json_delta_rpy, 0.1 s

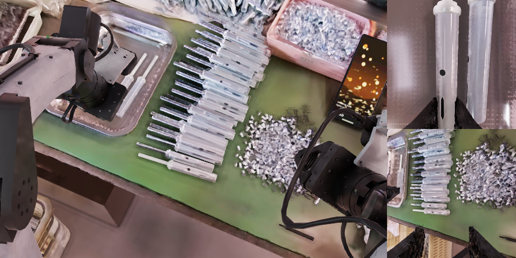R 348 -81 188, 40 56 -73, 8 -81 -58, 40. L 366 285 16, 23 -5 -97, -5 -100 4, 15. Camera 74 -32 813, 36 18 -91, 44 -90 0

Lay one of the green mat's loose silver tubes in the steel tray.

{"right": {"grip": 0.43}, "left": {"grip": 0.31}}
